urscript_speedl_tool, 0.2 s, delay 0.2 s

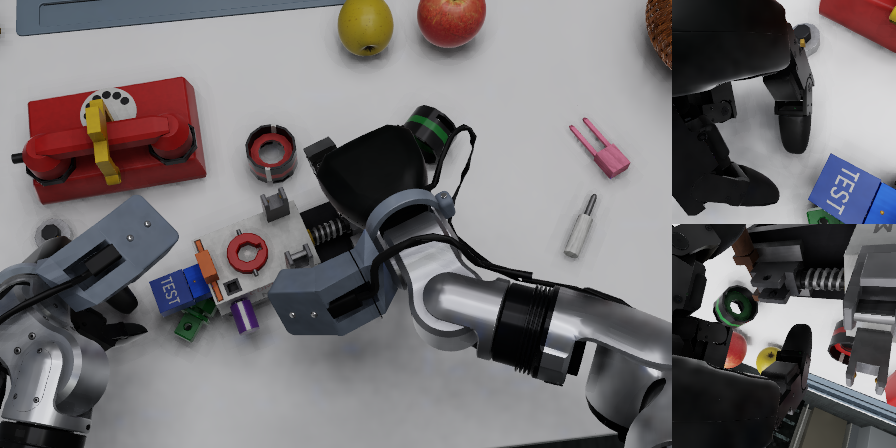R 21 717 267, 7 99 10, -63 -3 78, 80, tips -1 34 130, -3 127 124, -41 42 60. L -187 739 175, 53 80 -26, 32 -48 -81, 28, tips 5 -66 119, 1 -107 125, -40 -49 61. Camera 776, 0 94 34, 100 0 0

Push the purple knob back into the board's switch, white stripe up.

speedl(in_tool([-0.003, 0.001, 0.022, 0.08, 0.06, 0.35]), a=5) # right
rq_move(27) # right
set_thumb([0.000, 0.000, 0.000]) # right
set_index([0.000, 0.000, 0.000]) # right
set_middle([0.000, 0.000, 0.000]) # right
speedl(in_tool([0.003, 0.001, 0.002, -0.01, 0.01, 0.00]), a=5) # left
rq_move(163) # left
set_thumb([0.000, 0.000, 0.000]) # left
set_index([0.000, 0.000, 0.000]) # left
set_middle([0.000, 0.000, 0.000]) # left
